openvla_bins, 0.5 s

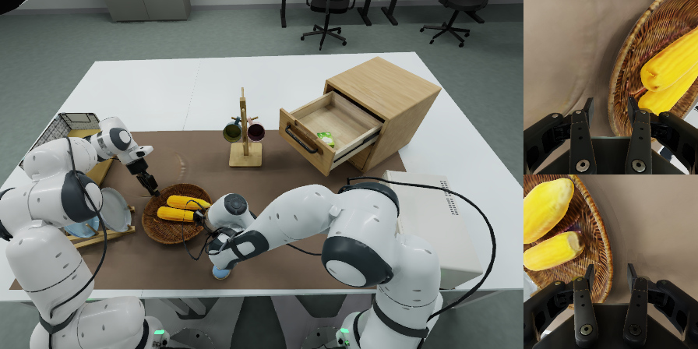R -232 214 1009, -47 38 80, 71 70 8, 46. L -466 82 1116, 36 85 38, 67 4 -74, 46. Camera 961, -2 -62 -79

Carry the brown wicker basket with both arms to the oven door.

124 131 135 128 128 128 134 132 134 132 128 128 128 134
